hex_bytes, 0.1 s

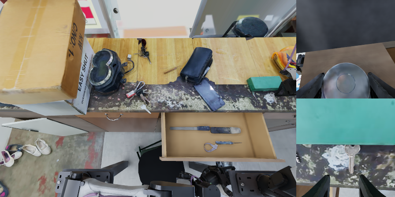R 606 561 245, -1 100 1, 100 1 5, 33. L 369 703 -73, 90 15 42, -16 99 0, 49. Camera 797, -1 93 37, 100 1 0

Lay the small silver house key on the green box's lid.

8078017FC7FD8007F99E6800800800800800800AA4
